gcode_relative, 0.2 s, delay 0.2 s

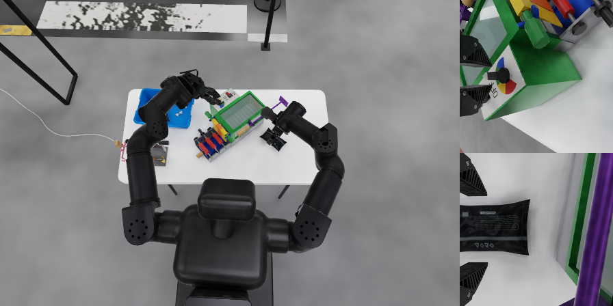R 548 -236 42, 6 7 -100, 80 -60 0, 90. L 665 87 223, 16 -62 -77, 98 20 3, 25. Camera -40 -22 1294, 36 2 -93, 6 -100 0

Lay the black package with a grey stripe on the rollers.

T1 G91 G1 X0.7 Y0.3 Z-9.0 A0.0 B0.0 C0.0 S89.9
T2 G91 G1 X5.9 Y-8.1 Z-0.7 A4.6 B-11.0 C-5.2 S19.7
